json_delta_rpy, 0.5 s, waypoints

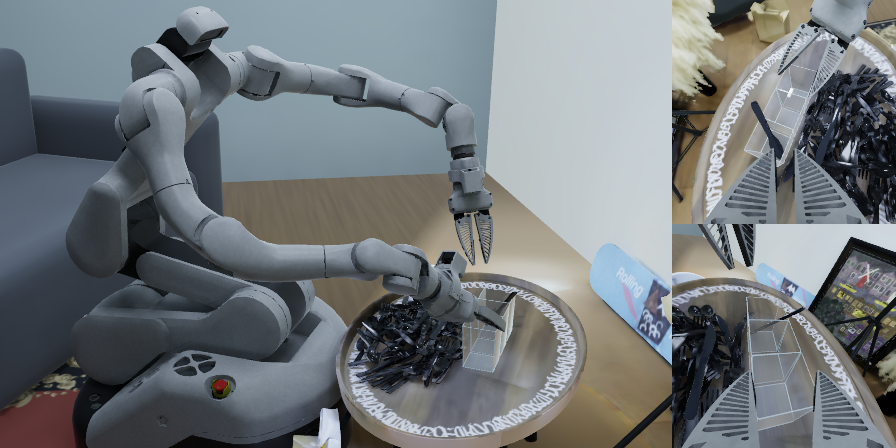R 643 43 98, 37 69 -62, 93 -29 23, 80. L 602 213 181, 27 -37 -89, -93 -34 -14, 22. Base. Camera 841 -1506 889, -31 89 -34, 94 33 0

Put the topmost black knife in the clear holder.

{"right": {"rotation": {"roll": 0.0, "pitch": -0.1, "yaw": 0.0}, "grip": 0.64}, "left": {"position": {"x": -38.1, "y": -8.0, "z": -40.6}, "rotation": {"roll": 24.3, "pitch": 12.8, "yaw": -11.3}, "grip": 0.23}}
